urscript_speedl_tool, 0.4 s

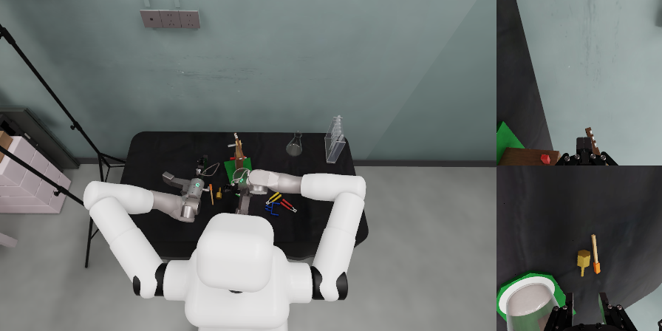R -64 1132 557, -46 85 27, -88 -47 -1, 33. L -171 1047 680, 15 14 98, 2 -99 14, 0. Camera 1243, 1 85 52, 100 -2 0

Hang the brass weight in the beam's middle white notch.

speedl(in_tool([0.015, 0.006, 0.077, -0.03, -0.02, 0.09]), a=5) # right
rq_move(133) # right
speedl(in_tool([0.001, 0.000, 0.000, 0.00, 0.00, -0.01]), a=5) # left
rq_move(255) # left
